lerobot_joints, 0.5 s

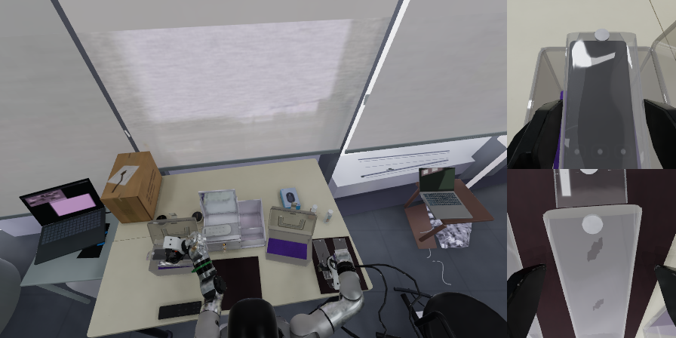R joints -61 -77 72 31 -96 -62 -17, 253 -340 27, 13 1 -99, -1 100 1, 77. L joints -63 8 43 31 -7 28 79, 335 348 110, -1 84 -54, 100 1 0, 55. Camera -46 6 1071, 65 -4 -76, -7 -100 0
{"right_j1.pos": -61.1, "right_j2.pos": -76.9, "right_j3.pos": 71.6, "right_j4.pos": 30.8, "right_j5.pos": -95.8, "right_j6.pos": -62.2, "right_j7.pos": -16.9, "right_grip.pos": 96, "left_j1.pos": -63.3, "left_j2.pos": 7.9, "left_j3.pos": 43.2, "left_j4.pos": 31.0, "left_j5.pos": -6.7, "left_j6.pos": 28.0, "left_j7.pos": 78.9, "left_grip.pos": 69}

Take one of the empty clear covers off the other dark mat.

{"right_j1.pos": -60.3, "right_j2.pos": -76.1, "right_j3.pos": 72.1, "right_j4.pos": 31.8, "right_j5.pos": -96.4, "right_j6.pos": -61.3, "right_j7.pos": -17.0, "right_grip.pos": 49, "left_j1.pos": -64.5, "left_j2.pos": 10.5, "left_j3.pos": 54.1, "left_j4.pos": 40.6, "left_j5.pos": -7.0, "left_j6.pos": 24.5, "left_j7.pos": 73.4, "left_grip.pos": 49}
